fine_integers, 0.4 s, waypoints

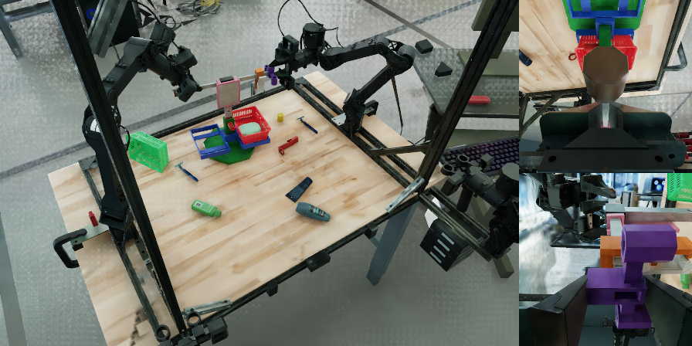R 150 -176 293, -8 100 2, 3 2 -100, 38. L 197 76 290, -11 -68 -72, 98 -18 2, 6. Camera -791 462 1036, 57 -36 -74, -53 -85 0
14955,-17560,29294,-15517,-846,372,3787,19706,7555,29015,19550,16152,-7664,592

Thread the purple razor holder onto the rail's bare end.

15134,-16882,29265,-15474,-846,352,0,19746,7597,29010,19635,15945,-7670,0
